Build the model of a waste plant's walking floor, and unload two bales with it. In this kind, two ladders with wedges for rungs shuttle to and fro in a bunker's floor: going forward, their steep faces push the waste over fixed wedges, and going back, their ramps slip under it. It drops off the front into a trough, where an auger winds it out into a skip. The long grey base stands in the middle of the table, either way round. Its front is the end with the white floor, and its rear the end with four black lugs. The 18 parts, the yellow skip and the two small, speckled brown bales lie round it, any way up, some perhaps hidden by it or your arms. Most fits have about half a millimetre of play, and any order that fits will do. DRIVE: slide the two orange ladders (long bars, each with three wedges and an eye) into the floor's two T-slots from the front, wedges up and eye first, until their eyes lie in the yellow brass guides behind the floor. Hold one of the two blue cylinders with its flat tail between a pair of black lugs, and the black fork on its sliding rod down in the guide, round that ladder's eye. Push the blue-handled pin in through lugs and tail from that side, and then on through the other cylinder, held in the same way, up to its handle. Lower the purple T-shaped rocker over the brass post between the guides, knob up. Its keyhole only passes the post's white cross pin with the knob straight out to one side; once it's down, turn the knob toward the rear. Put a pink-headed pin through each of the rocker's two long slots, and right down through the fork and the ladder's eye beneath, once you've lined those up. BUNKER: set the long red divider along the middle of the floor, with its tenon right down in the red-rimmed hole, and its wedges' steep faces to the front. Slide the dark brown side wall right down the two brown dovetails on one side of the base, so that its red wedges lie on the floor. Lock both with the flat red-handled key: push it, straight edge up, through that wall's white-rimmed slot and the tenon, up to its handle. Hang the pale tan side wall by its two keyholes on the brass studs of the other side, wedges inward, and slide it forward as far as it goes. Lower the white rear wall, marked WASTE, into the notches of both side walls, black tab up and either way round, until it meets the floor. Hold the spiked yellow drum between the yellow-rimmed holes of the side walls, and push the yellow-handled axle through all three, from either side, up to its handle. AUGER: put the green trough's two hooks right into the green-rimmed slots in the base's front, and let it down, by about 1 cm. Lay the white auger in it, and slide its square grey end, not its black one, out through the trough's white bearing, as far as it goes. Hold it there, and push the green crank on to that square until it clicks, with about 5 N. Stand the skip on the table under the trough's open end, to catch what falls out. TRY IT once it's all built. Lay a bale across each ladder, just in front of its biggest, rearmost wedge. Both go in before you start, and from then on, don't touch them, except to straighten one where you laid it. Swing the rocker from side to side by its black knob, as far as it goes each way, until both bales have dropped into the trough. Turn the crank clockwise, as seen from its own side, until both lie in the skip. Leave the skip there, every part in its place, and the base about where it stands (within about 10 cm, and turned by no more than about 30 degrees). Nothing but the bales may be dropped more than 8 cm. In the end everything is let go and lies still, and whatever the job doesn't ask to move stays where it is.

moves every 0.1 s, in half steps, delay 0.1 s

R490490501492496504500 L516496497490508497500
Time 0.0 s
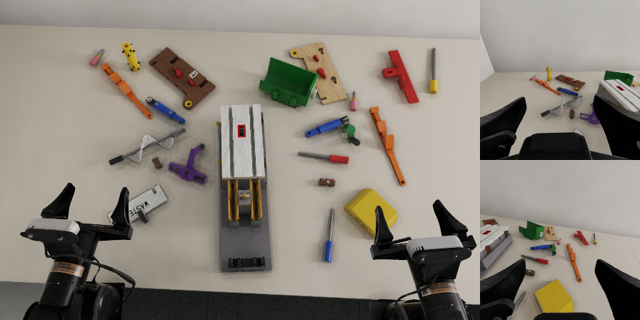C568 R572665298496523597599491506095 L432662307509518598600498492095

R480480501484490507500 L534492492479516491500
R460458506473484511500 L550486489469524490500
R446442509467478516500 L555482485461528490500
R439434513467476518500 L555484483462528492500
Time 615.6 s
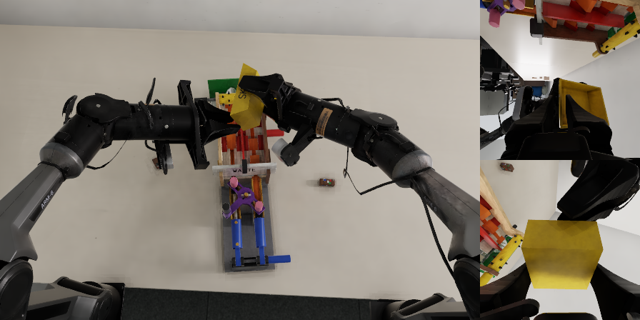C568 R501645346418525552468406493072 L495649331588544519478502598016

L514516499
L514516501
L514514501
L514514501
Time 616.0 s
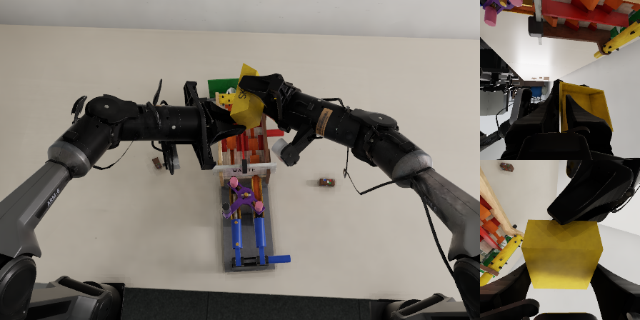C568 R501645346418525552468406493072 L497650331588544519478502597016

L510510501
L506506500
L502504500
hold
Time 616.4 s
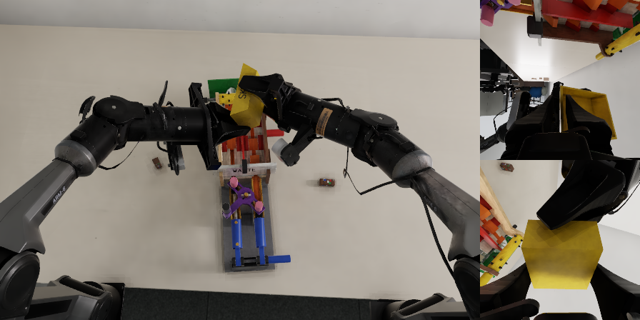C568 R501645346418525552468406493072 L499652332588544519478502597016

hold
hold
L500502498502500500484
L500502498500500500484
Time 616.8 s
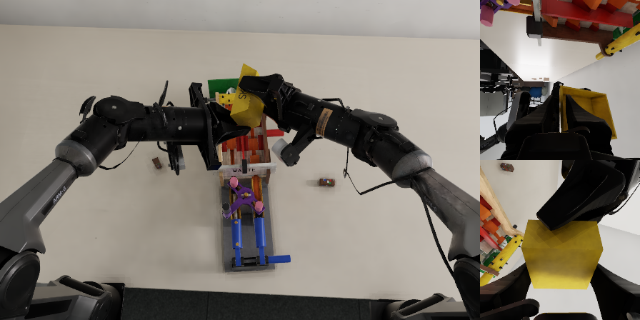C568 R501645346418525552468406494072 L499652332587544519478502597010

L500502498500500500495
L500502496
L500502496
L500502496
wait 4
R500498502498500500514
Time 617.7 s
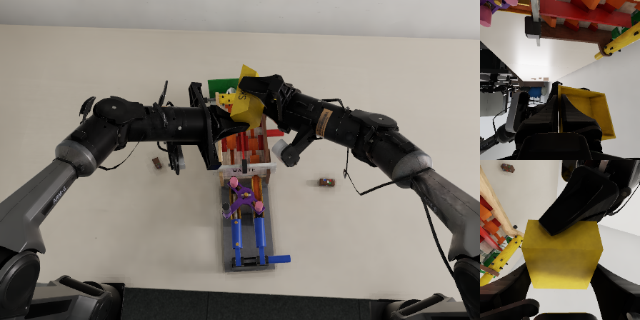C568 R501646345418525551467406493072 L499652332588544520477501597003

R500500502498500500514
R500498502500500500510
L500494502
L500492504
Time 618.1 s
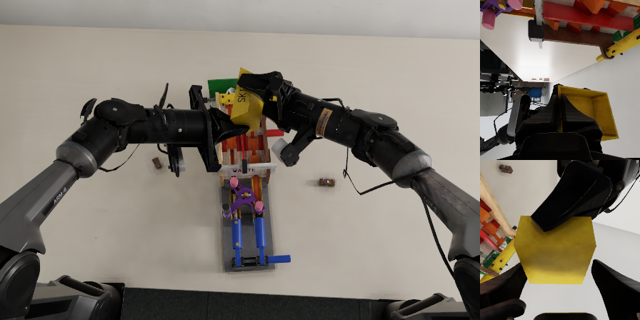C568 R501645346418524551468405495085 L499653331587545519478502597003

L500492504
L500494504
L500494502
L500494502
L500494502
L500496502
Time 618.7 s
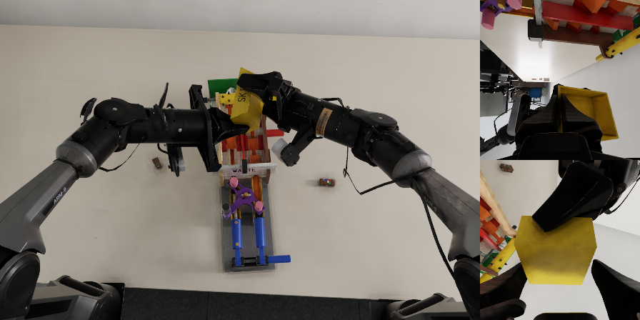C568 R501645346418524551468406493085 L499653331587545519478502597003

hold
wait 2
R514498493
R527496485 L500502498
R539492478
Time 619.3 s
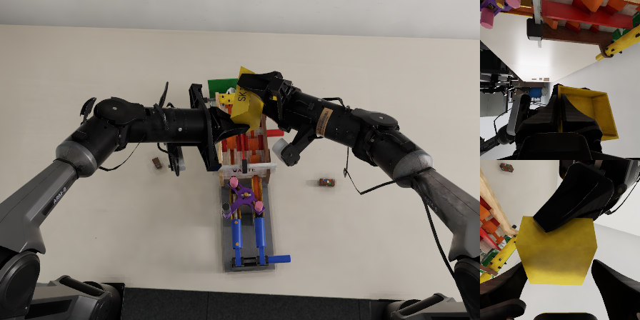C568 R502645345418524551467406493085 L499652331587545519478502598003

R545494474
R547494477494504502500
R549496481492508504500
R552500503485520511500 L474520509503498516497
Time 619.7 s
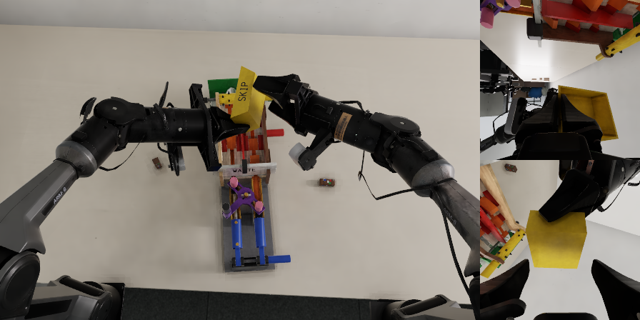C568 R509642342418524553467406492085 L499652331587545519478502598003

R555506523477528515500 L451536519506498532497
R541508524479524513500 L455532518506498530497
R546510532477528515500 L443528527508494534497
R550510535477534519500 L436528533512492537497
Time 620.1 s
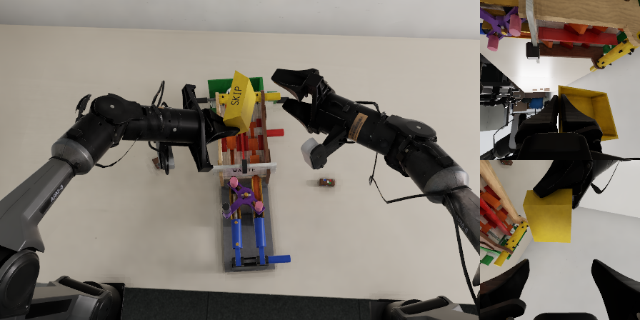C568 R516641345423523559473404503085 L494657332581555519479497598003

R542510530481528515500 L446522531512492529497
R546512534479530517500 L438520533514492533497
R550514535477532519500 L430518540516490535497
R544514530479528517500 L440512535514490529497
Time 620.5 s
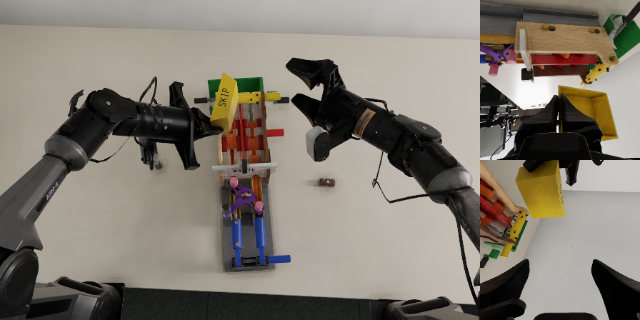C568 R521641349430523567482403514085 L485662336570568522480489597003

R548518530477532519500 L434512540516490531497
R552522531475534519500 L428510544520490535497
R545520526479528517500 L440506539518492529497
R550522527477530519500 L434504544520492533497
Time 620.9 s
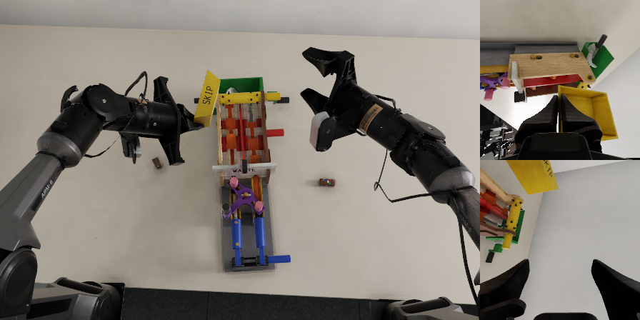C568 R528642354438523575494403525085 L475666340557577528480479596003

R554524529475532521500 L426504548522494535497
R545524524479528517500 L440500541520494529497
R551528523477530519500 L434500548524496531497
R555532525475534523500 L429502552526498537497
